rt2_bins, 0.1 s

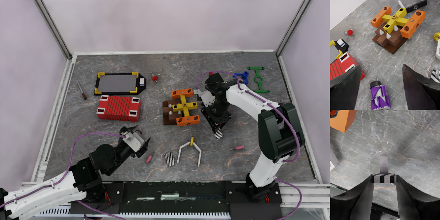R 257 -184 66, -1 14 -99, 57 -81 -12, 32. L 185 117 175, 78 -62 -11, -62 -71 -32, 59. Camera -172 6 956, 50 3 -86, 1 -100 -3

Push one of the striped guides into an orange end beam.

0 136 131 129 140 121 147 202 128 128 128 128 128 128 74
